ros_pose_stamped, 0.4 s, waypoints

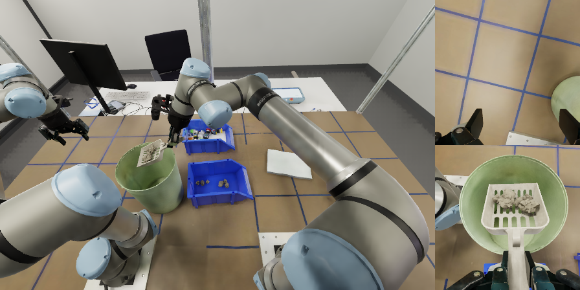R 341 120 423, -5 43 -90, 100 9 -1, 21. L 399 543 379, 0 0 -100, 25 -97 0, 88. Camera -100 -70 917, 65 2 -76, -1 -100 -3
right_pose: {position: {x: 0.3409, y: 0.1198, z: 0.4233}, orientation: {x: -0.658, y: -0.720, z: -0.145, w: 0.168}}
right_gripper: {position: 0.0213}
left_pose: {position: {x: 0.3990, y: 0.5428, z: 0.3789}, orientation: {x: -0.992, y: -0.127, z: -0.001, w: 0.001}}
left_gripper: {position: 0.0876}

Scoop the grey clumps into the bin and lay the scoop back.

right_pose: {position: {x: 0.3391, y: 0.1312, z: 0.3918}, orientation: {x: -0.670, y: -0.732, z: -0.079, w: 0.096}}
right_gripper: {position: 0.0004}
left_pose: {position: {x: 0.3990, y: 0.5427, z: 0.3786}, orientation: {x: -0.992, y: -0.126, z: -0.001, w: 0.001}}
